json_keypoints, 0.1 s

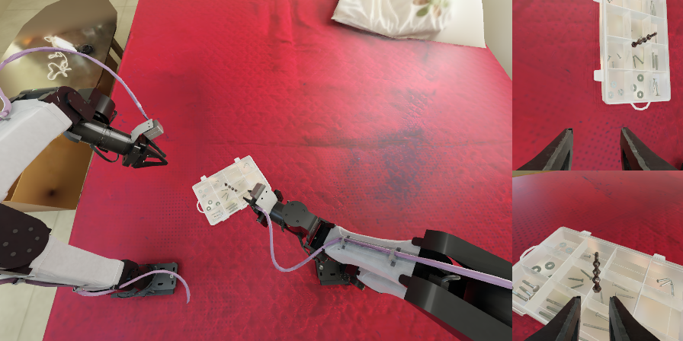R 215 -16 97, 55 76 -35, 81 -58 1, 20. L 331 237 153, -10 -60 -79, -81 -42 42, 33. Camera 108 -32 633, 34 -2 -94, -5 -100 0
{"right": {"points": [149.4, -107.8, 139.0, 198.9, -4.8, 97.4, 231.1, -27.8, 97.6]}, "left": {"points": [342.4, 309.5, 247.8, 309.4, 226.0, 163.9, 352.1, 248.2, 141.8]}}

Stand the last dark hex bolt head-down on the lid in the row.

{"right": {"points": [149.8, -108.7, 142.2, 199.7, -4.9, 103.2, 232.1, -28.0, 103.3]}, "left": {"points": [342.3, 309.6, 247.9, 309.7, 226.4, 163.7, 351.7, 248.2, 142.0]}}
